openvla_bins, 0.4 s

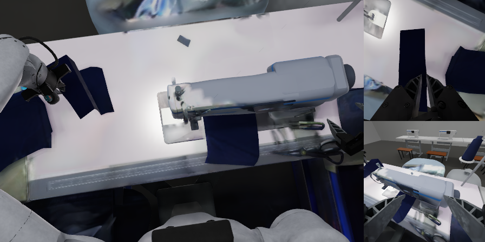R 390 -17 786, -40 -58 71, 88 -47 11, 82. L -356 -93 965, 11 16 98, -82 58 0, 9. Camera 1108, 0 -18 -98

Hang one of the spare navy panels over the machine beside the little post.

128 128 128 128 128 128 253 160 90 114 126 113 49 0
